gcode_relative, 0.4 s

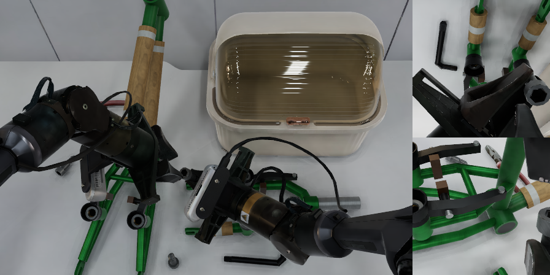R 350 58 148, 59 70 -41, 81 -46 38, 12. L 344 95 207, 13 -47 -87, 97 24 2, 34. Camera -13 -8 852, 54 6 -84, 3 -100 -5

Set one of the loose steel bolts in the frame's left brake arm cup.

T1 G91 G1 X0.0 Y0.0 Z0.0 A0.0 B0.0 C0.0 S0.0
T2 G91 G1 X-1.2 Y-6.5 Z-14.5 A0.0 B0.0 C0.0 S34.5
